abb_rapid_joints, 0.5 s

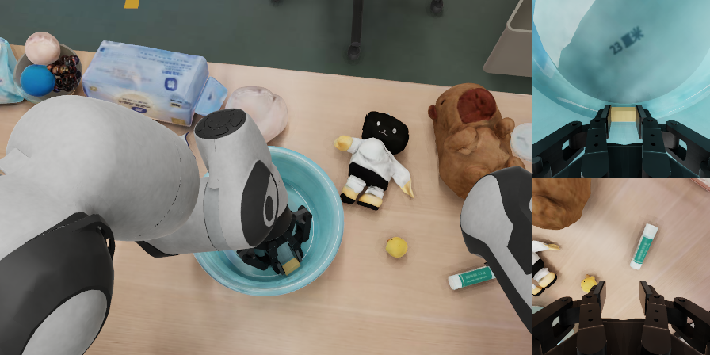R joints -10 -16 5 -159 11 134 -14, 337 -265 152, -14 14 -98, -71 -70 0, 38. L joints 14 18 -40 -152 -36 151 -82, 285 18 27, -35 -35 -87, 71 -71 0, 27. Camera 142 27 1020, 27 5 -96, 18 -98 0
T_ROB_R: MoveAbsJ [-10.4,-16.0,5.1,-159.0,11.4,133.8,-14.1], vmax, fine, tool0;
T_ROB_R: g_MoveTo 37.9;
T_ROB_L: MoveAbsJ [13.8,18.1,-39.6,-152.0,-35.6,150.8,-82.2], vmax, fine, tool0;
T_ROB_L: g_MoveTo 27.3;

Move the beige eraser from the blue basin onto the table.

T_ROB_R: MoveAbsJ [-8.4,-13.2,-2.8,-156.7,22.0,129.2,-36.7], vmax, fine, tool0;
T_ROB_R: g_MoveTo 38.3;
T_ROB_L: MoveAbsJ [14.9,1.0,-42.7,-153.6,-40.4,137.4,-80.4], vmax, fine, tool0;
T_ROB_L: g_MoveTo 0.3;
